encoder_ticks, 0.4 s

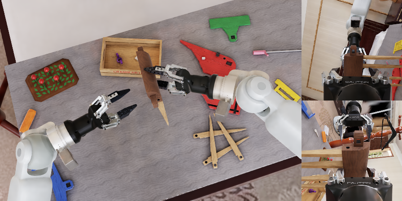R joints 10 25 -41 98 1 26 -16, 587 -88 409, 49 85 -22, 24 11 96, 61. L joints 23 -58 -6 -97 5 -34 41, 531 -24 415, 27 -96 6, -27 -13 -95, 79. Camera 164 15 1458, 32 -8 -95, -25 -97 0
2157,2329,1576,3168,2057,2339,1862,61,2313,1392,1980,943,2100,1658,2515,79

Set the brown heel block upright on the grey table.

2157,2329,1577,3168,2057,2339,1862,20,2284,1375,1998,961,2107,1655,2529,78
